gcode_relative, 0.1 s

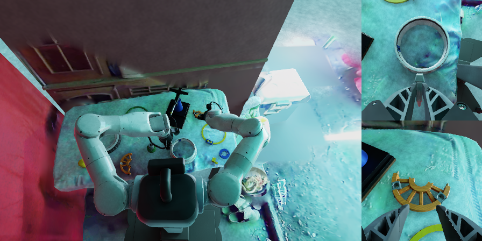R 576 -248 79, 60 7 -80, 11 -99 0, 41. L 349 2 174, 2 -17 -98, -99 -15 1, 7. Camera -169 -33 1320, 50 -3 -86, -5 -100 0

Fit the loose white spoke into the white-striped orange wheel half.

T1 G91 G1 X0.0 Y0.0 Z0.0 A0.0 B0.0 C0.0 S40.3
T2 G91 G1 X3.6 Y6.3 Z-3.6 A0.2 B-0.6 C0.5 S0.0
